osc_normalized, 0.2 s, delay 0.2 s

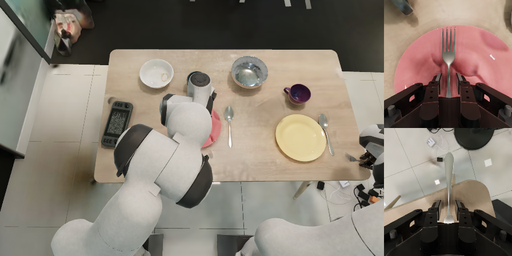R 379 -750 20, 0 0 -100, -94 34 0, 26. L 562 -14 27, -1 0 -100, -49 -87 0, 25. Camera 80 24 1094, 38 -1 -92, 1 -100 2

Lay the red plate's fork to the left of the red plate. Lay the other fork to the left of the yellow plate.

[0.000, 0.000, 0.000, 0.000, 0.000, 0.000, 0.45, 0.000, 0.000, 0.000, 0.000, 0.000, 0.000, 0.47]
